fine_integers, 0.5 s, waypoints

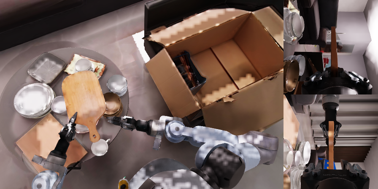R 404 -91 297, 83 56 1, 1 -3 100, 41. L 530 -2 292, 48 -88 -1, 1 0 100, 15. Camera 136 -23 1134, 28 -28 -92, -71 -70 0
40368,-9085,29718,8952,16202,16562,4118,53047,-213,29240,15421,3964,3818,1503

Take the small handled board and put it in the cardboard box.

40272,-8701,30046,8649,16367,16386,4029,53706,-631,29885,15416,3696,3666,0
